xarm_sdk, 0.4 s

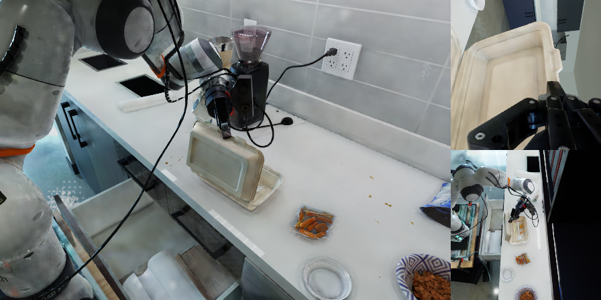R 454 -58 192, -58 -80 -12, -17 -2 99, 2. Camera 32 -481 576, 57 58 -58, 71 -70 0
arm.set_servo_cartesian([454.0, -58.3, 191.7, 96.9, -7.1, -37.0])
arm.set_gripper_position(19)

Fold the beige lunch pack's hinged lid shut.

arm.set_servo_cartesian([460.3, -59.2, 191.2, 94.8, -5.8, -37.5])
arm.set_gripper_position(403)
